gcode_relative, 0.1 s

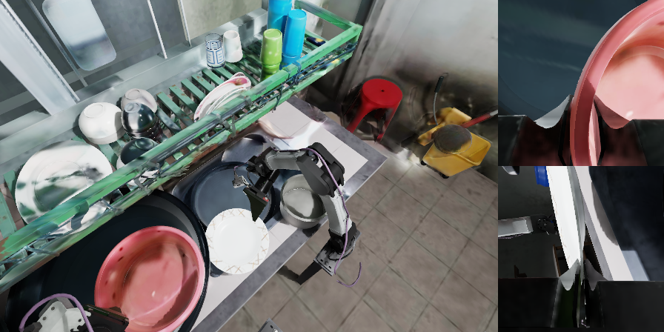R 289 -70 88, -13 95 -29, 15 -27 -95, 3. L 322 392 285, 75 -9 -66, 10 -97 24, 19. Camera 72 188 966, 37 -39 -84, -73 -68 0

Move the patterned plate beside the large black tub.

T1 G91 G1 X-8.1 Y10.4 Z-4.1 A-0.2 B0.2 C1.7 S0.0
T2 G91 G1 X0.0 Y0.0 Z0.0 A0.0 B0.0 C0.0 S0.0
